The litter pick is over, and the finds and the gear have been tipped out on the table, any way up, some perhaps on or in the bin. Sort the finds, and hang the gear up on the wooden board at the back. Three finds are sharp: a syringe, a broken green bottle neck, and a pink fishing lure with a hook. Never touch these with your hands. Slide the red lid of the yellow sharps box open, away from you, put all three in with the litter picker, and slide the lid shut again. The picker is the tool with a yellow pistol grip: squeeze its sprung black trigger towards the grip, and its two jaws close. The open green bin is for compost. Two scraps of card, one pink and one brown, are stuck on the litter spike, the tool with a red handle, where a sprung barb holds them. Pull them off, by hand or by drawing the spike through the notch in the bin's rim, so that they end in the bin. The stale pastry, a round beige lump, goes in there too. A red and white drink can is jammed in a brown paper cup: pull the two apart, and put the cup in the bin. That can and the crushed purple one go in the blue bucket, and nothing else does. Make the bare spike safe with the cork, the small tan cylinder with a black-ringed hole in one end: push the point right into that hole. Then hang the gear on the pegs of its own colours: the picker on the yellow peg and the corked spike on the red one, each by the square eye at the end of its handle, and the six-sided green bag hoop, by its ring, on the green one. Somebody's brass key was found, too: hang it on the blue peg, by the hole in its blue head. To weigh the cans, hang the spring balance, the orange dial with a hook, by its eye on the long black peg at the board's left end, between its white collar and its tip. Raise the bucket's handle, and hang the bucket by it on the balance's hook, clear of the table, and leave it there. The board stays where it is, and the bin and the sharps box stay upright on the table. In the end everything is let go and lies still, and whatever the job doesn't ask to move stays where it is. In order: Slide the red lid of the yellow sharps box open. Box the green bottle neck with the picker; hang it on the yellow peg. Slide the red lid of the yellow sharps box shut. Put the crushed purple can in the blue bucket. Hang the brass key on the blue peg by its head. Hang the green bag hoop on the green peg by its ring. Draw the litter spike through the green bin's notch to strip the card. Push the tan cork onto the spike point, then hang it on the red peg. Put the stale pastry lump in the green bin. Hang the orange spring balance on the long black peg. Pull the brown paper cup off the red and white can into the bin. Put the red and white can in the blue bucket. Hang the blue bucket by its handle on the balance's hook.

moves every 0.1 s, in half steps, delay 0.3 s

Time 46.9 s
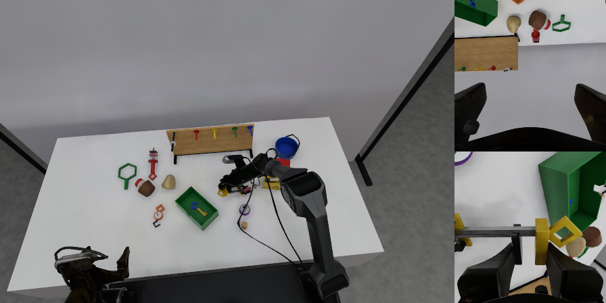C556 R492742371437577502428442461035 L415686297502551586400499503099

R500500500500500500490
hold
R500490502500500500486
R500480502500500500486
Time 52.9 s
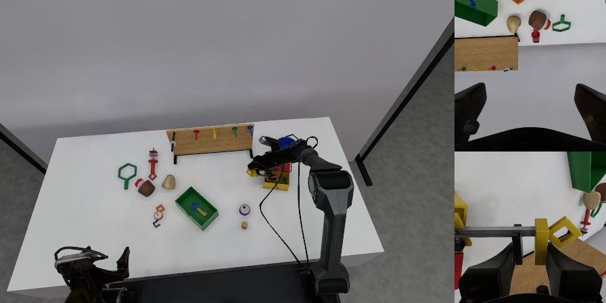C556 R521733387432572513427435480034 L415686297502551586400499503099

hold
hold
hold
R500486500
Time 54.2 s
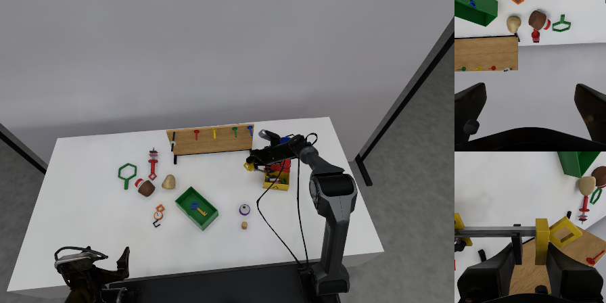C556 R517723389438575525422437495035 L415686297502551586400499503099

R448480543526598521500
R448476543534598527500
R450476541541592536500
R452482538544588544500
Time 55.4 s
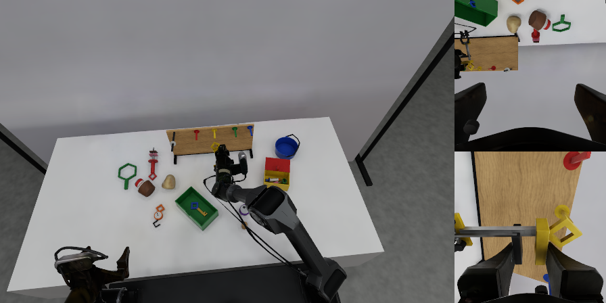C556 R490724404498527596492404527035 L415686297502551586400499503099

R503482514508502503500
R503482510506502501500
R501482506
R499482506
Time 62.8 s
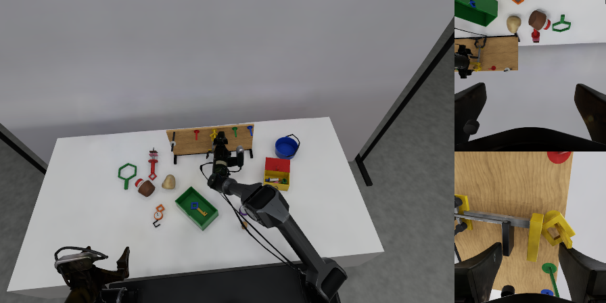C556 R489723416502518598500402518068 L415686297502551586400499503099

hold
hold
hold
hold
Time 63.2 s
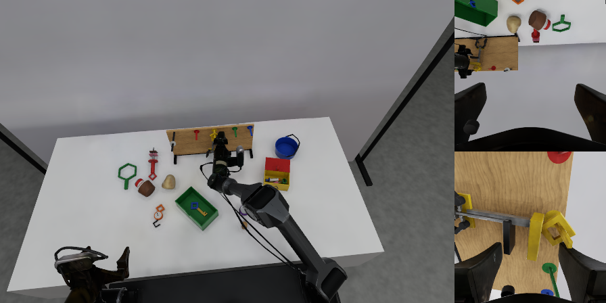C556 R489723416502518598500402518068 L415686297502551586400499503099

hold
hold
hold
hold
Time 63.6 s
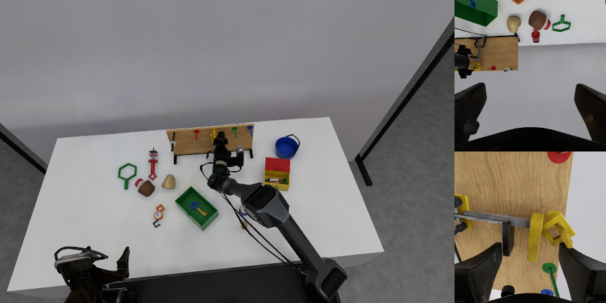C556 R489723416502518598500402518068 L415686297502551586400499503099

hold
hold
hold
hold
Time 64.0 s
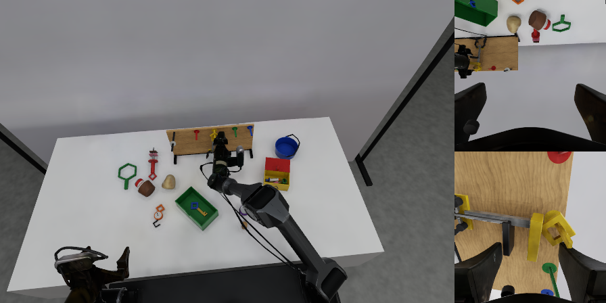C556 R489723416502518598500402518068 L415686297502551586400499503099

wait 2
R497500486
R495498471
R502494454498498498500
R502484442498494498500
R527482452489482485493
R550484465482470474493
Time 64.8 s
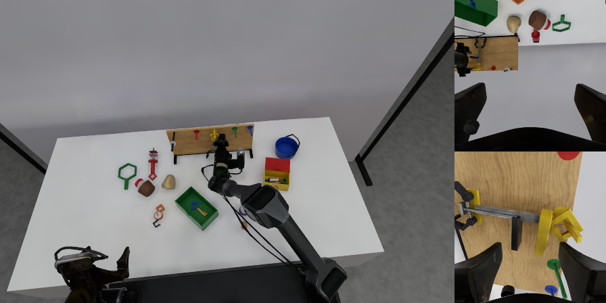C556 R490726412502520598498402520068 L415686297502551586400499503099

R581498476470456461488
R602512482460448452491
R617524479455444443487
R621528472454442437491
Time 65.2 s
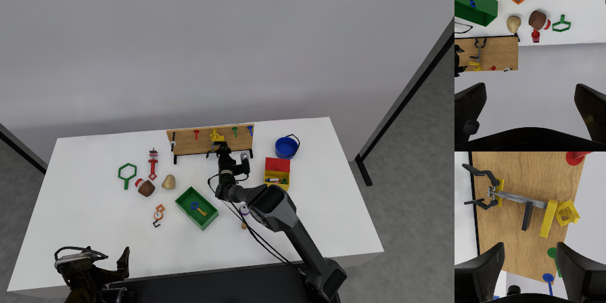C556 R496725404491529595481406527058 L415686297502551586400499503099

R622530468456442431487
R624530464459444426491
R624528466462448420492
R624526466466452416495
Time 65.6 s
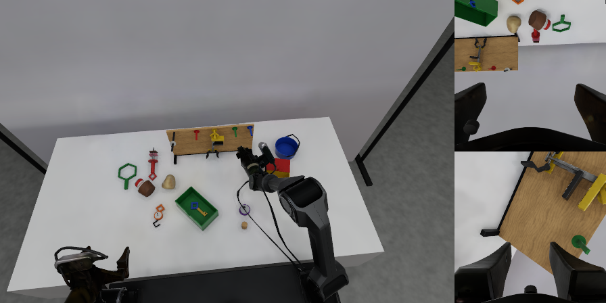C556 R514728401478554581448423537043 L415686297502551586400499503099

R615518473470458417500
R610510481474462419500
R587500490482474438500
R569494497488484455500
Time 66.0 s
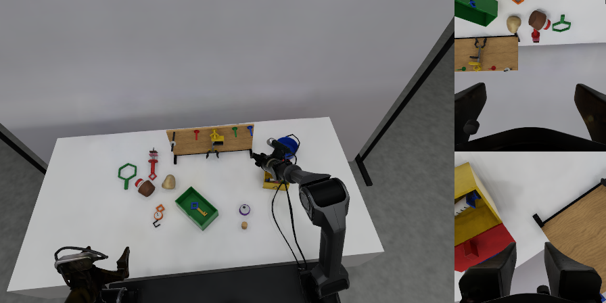C556 R536735394487581558409468525033 L415686297502551586400499503099

R542492500495492473500
R526490503497498486500
R516492504
R512492505
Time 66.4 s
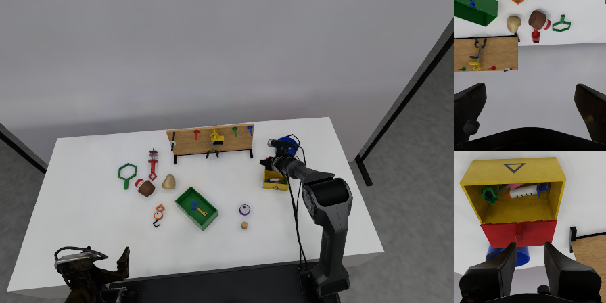C556 R547735392504586550401497513033 L415686297502551586400499503099

R510492505
R510492503
R508494503
R508496503
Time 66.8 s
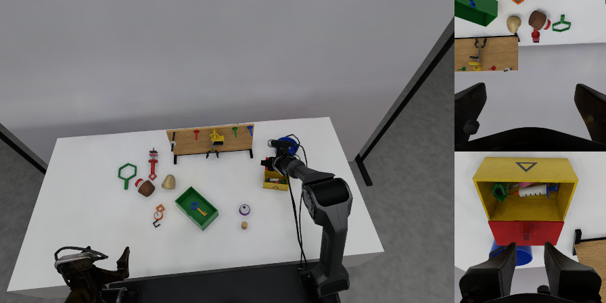C556 R548735392506586550401499512033 L415686297502551586400499503099

R504496502
hold
hold
hold
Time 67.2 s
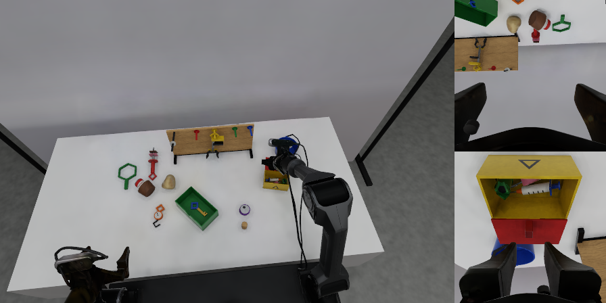C556 R549734393507587550401500513033 L415686297502551586400499503099

R500508504
R501518508
R503534514
R502548516
R498546516
R497536514
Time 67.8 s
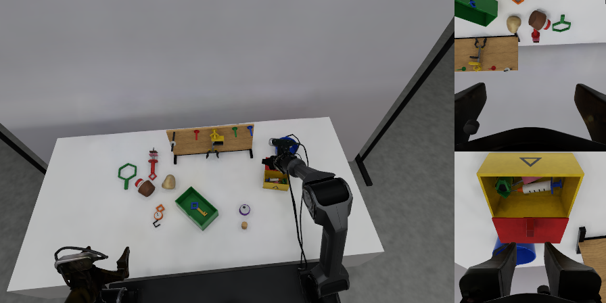C556 R549736393508587550401501514033 L415686297502551586400499503099

R495522510
R495512506
R496508504
R496508502
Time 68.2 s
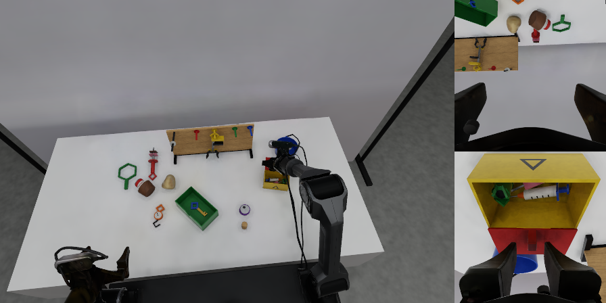C556 R550741395508587549401501514033 L415686297502551586400499503099

R496508502
R496508502
R496508502
R498506500
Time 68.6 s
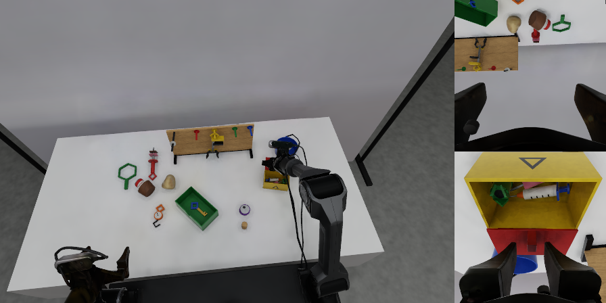C556 R550741396508586550401501514033 L415686297502551586400499503099

hold
hold
hold
hold
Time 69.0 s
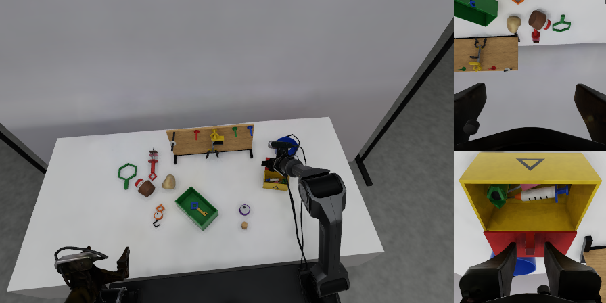C556 R549742396507586550401500514033 L415686297502551586400499503099

R500500500500500500475
R500500500500500500475
R497500490500500500487
R494500481
R491502465
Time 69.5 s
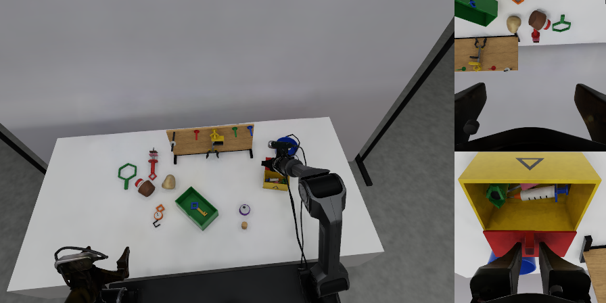C556 R549742396507586550401500513015 L415686297502551586400499503099

R491502451
R491502445
R492502441
R491502443
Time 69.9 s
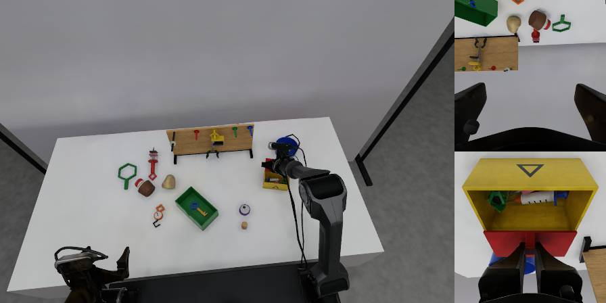C556 R549742392507586550401500514010 L415686297502551586400499503099

R491502445
R494502457
R495502467
R498500478
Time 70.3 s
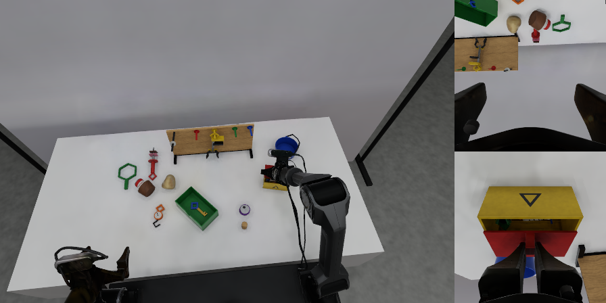C556 R548742384507586551401500514010 L415686297502551586400499503099

R500500484
R499500488
R499500490
R499500490
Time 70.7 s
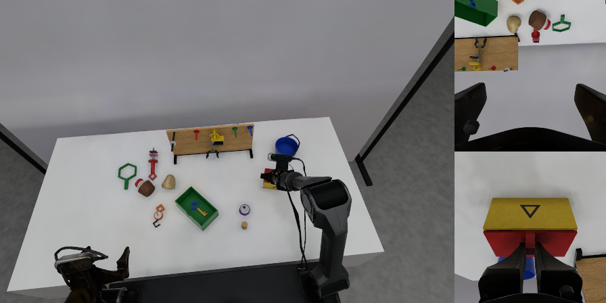C556 R547742381507586551401499514010 L415686297502551586400499503099

R499500492
R498500496
hold
hold
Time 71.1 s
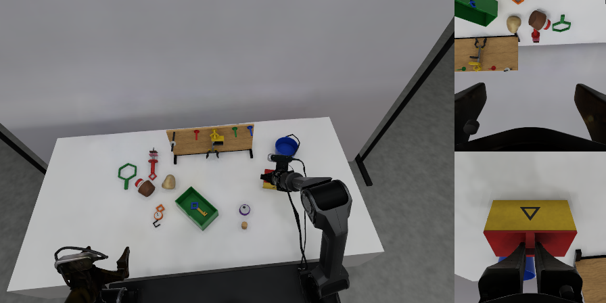C556 R547742381507586550401500514010 L415686297502551586400499503099

hold
R500500498498500500521
R500500500498500500521
R500500500500500500512
R502498504
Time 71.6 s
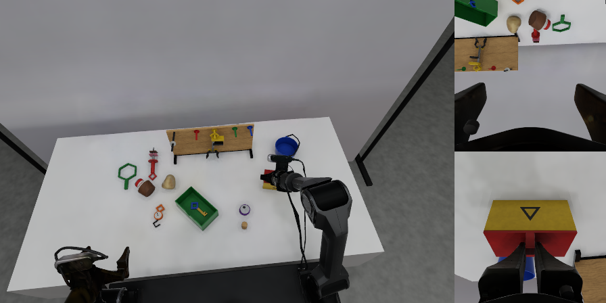C556 R547742380506586550401499514017 L415686297502551586400499503099

R504498504
R502498504
hold
hold
